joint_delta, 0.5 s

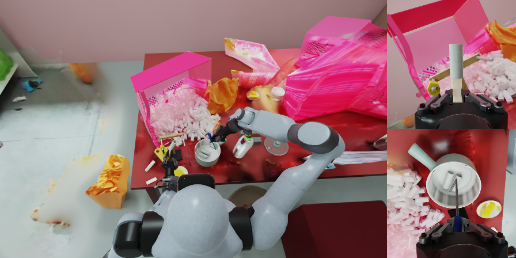R joints 73 53 -125 99 -96 10 35, 498 -123 229, 12 49 -86, -98 18 -3, 15. L joints 76 -65 5 -125 5 28 -39, 467 116 198, 99 1 -10, -4 -91 -40, 16. Camera -115 19 1256, 56 -4 -83, -6 -100 0

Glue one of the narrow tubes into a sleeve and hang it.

R500500500500500500500485 L463433506546515535465484
